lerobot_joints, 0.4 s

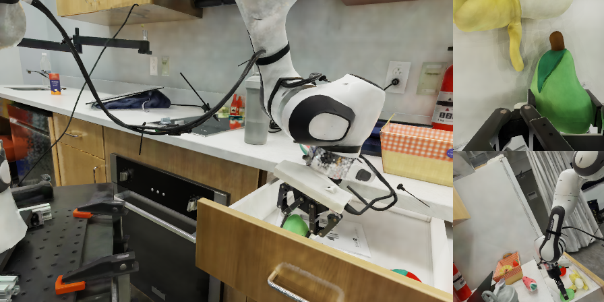R joints -28 45 21 -109 -6 142 -35, 574 -43 -127, -12 22 -97, -45 86 25, 54. Camera 216 -472 205, 37 89 -27, 93 -37 6
{"j1.pos": -28.5, "j2.pos": 44.6, "j3.pos": 20.7, "j4.pos": -109.2, "j5.pos": -6.3, "j6.pos": 142.3, "j7.pos": -34.6, "grip.pos": 61}

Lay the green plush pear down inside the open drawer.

{"j1.pos": -29.4, "j2.pos": 44.5, "j3.pos": 21.4, "j4.pos": -109.4, "j5.pos": -6.3, "j6.pos": 142.4, "j7.pos": -34.9, "grip.pos": 82}
